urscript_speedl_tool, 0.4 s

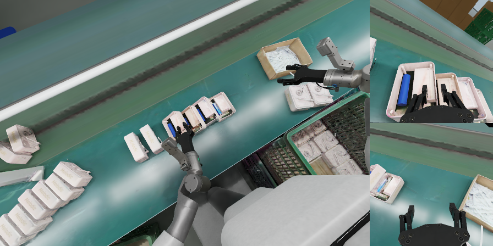R 410 614 401, -64 61 47, 61 3 79, 72. L -14 723 208, -23 32 92, 72 -58 38, 28. Camera 815, 0 95 30, 100 0 0

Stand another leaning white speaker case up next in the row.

speedl(in_tool([0.000, 0.000, 0.000, 0.00, 0.00, 0.00]), a=5) # right
rq_move(0) # right
speedl(in_tool([-0.015, 0.004, 0.010, -0.02, 0.01, -0.01]), a=5) # left
rq_move(255) # left
